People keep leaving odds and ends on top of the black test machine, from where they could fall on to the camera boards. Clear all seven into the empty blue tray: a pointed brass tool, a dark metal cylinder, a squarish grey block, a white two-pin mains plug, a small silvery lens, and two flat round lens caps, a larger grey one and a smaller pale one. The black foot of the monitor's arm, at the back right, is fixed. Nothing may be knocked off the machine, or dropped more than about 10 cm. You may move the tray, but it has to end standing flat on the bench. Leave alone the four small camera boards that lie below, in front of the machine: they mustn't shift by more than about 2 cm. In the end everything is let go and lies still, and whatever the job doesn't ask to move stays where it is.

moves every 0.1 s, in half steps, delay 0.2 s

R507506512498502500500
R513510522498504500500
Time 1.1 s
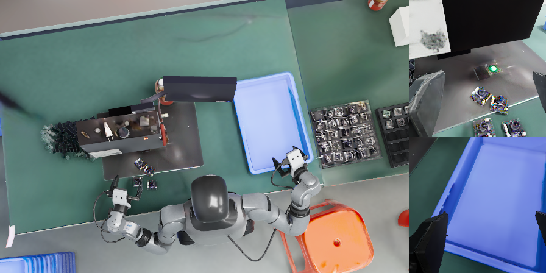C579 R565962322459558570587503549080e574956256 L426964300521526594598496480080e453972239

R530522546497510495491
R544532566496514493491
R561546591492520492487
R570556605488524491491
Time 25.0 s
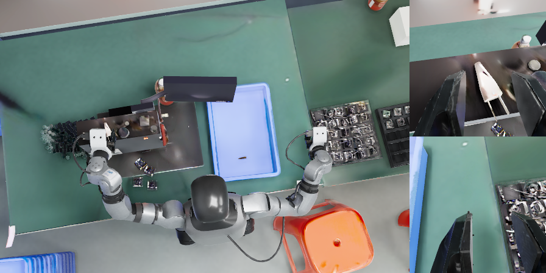C579 R594970344495565576600500506035e579953274 L414907333501556583600499500041e427906269

L506522499494502501500
L504522499494502499500
L504512499
L502506499
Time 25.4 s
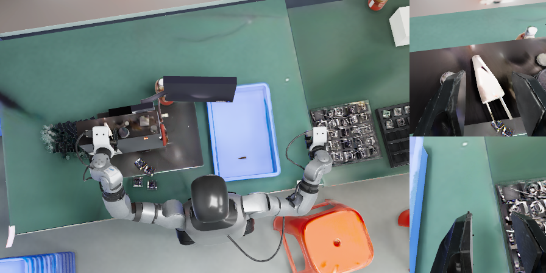C579 R594970344495565576600500506035e579953274 L415912334499560580600500501041e427907270

L500502498500500498460
L500502498500500498460
L500502498500500498474
L500502498500500498481
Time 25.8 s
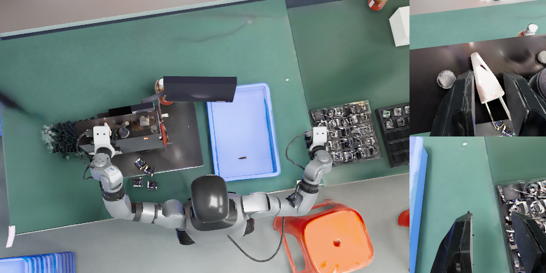C579 R594970344495565576600500506035e579953274 L415913334499561579600500501022e427908270

L502502499500502498481
L502502499500502498481
hold
hold
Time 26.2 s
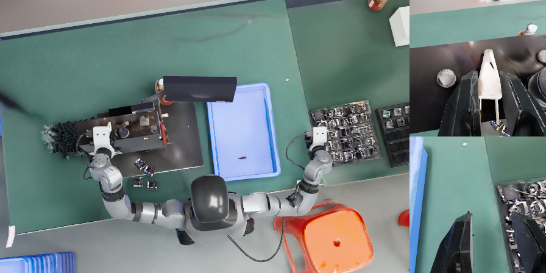C579 R594970344495565576600500506035e579953274 L415913333500561580600500500019e426908270

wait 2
L500494500
L500488500
L496476501501498502490
L494466501505496503490
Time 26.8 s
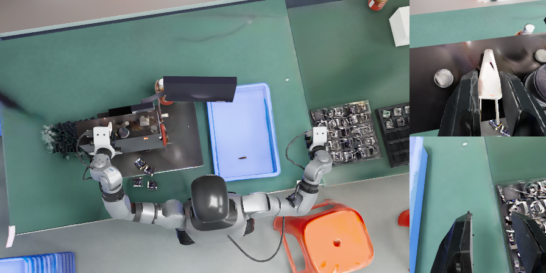C579 R594970344495565576600500506035e579953274 L416913333502561579600498499019e426908270

L494454501508498502490
L493446502510498502490
L528446513515516508490
L563454521520536513490
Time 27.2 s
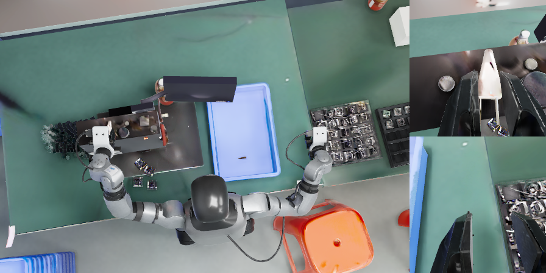C579 R594970344495565576600500506035e579953274 L417907333502558581600498499019e428905270

L614458521525556516490
L648458517528568519490
L669472505528570521490
L675488499525568523490
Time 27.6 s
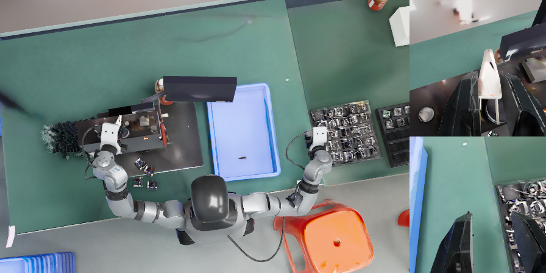C579 R594970344495565576600500506035e579953274 L429900337517550585597505477019e429903271

L675510490524564522490
L672522486524560522490
L665542480522556520490
L660552476523552516490e496522534
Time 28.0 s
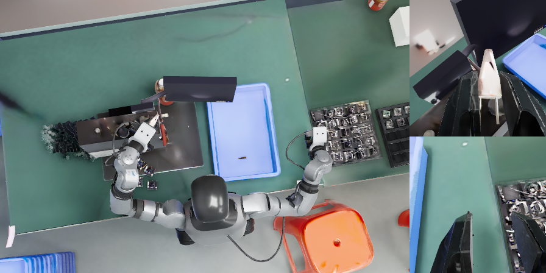C579 R594970344495565576600500506035e579953274 L457901338543545578580522444019e428906273

L648570474520546511490e497526540
L638574471520540509490
L620580473520530501490
L603600481514522495490
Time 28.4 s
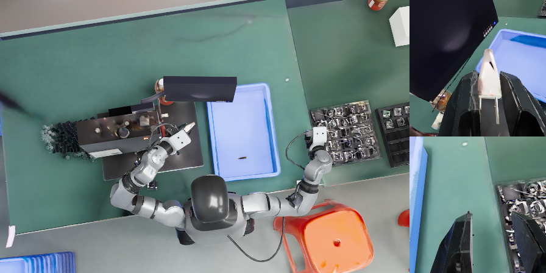C579 R594970344495565576600500506035e579953274 L484916335559547566556535425019e427911279

L584618491507512489490
L579620498505508489490
L572618509501502488490e534592580
L567618520496496489490e546608575
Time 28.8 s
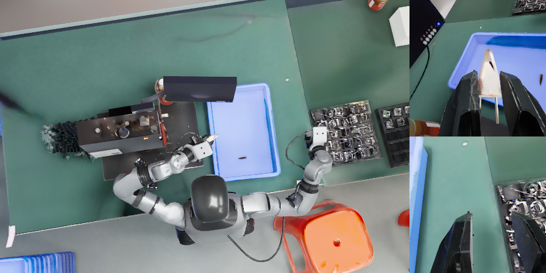C579 R594970344495565576600500506035e579953274 L502939331568546557544536418019e429918289

L565608538492490492490
L567598555488486499490
L566594569480484506490
L564592577473486508490
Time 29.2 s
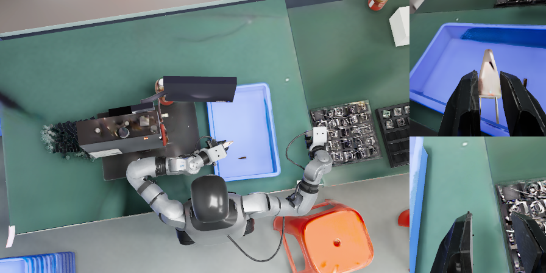C579 R594970344495565576600500506035e579953274 L517964330572548550544525414019e439936302

L551576578471488510490
L542560576473490510490
L533538568475492509490e574502516
L526528562477492509490e571496511
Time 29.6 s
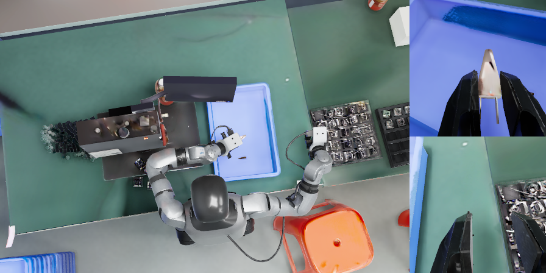C579 R594970344495565576600500506035e579953274 L529981340566561543547511413019e455943310

L520522556484492506490
L518518552488494505490
L514526544498496501490
L512534538
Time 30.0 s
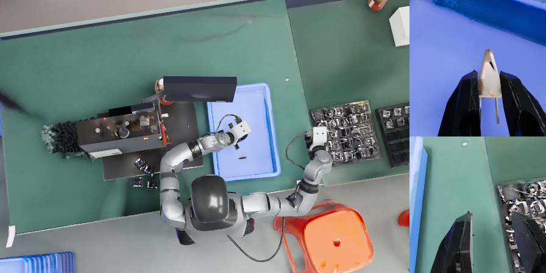C579 R594970344495565576600500506035e579953274 L535989347562571534549500413019e468944311

L510534529507498498490
L504536526509496498490
L506528520509498496490
L504522519509500496490
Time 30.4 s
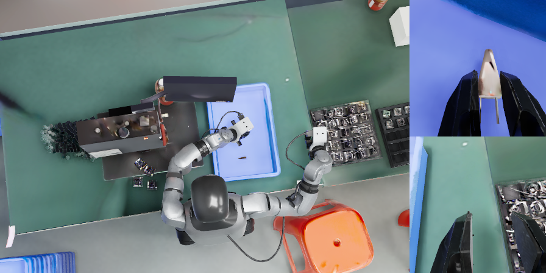C579 R594970344495565576600500506035e579953274 L537997350561572533551497414019e475946310

L500514518509500498490
L501510515509500498490
L501502513506500499490
L501494513506500499490
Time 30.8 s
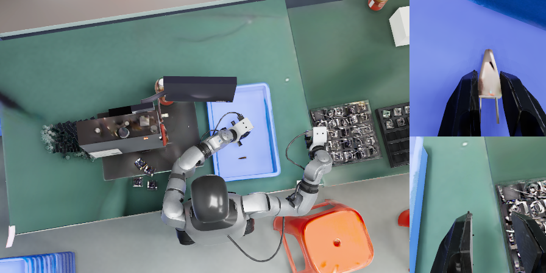C579 R594970344495565576600500506035e579953274 L538999352562570535551498414019e478950308

L500492510506502499514
L500490508506502499513
L500490508506502499510
L500490508
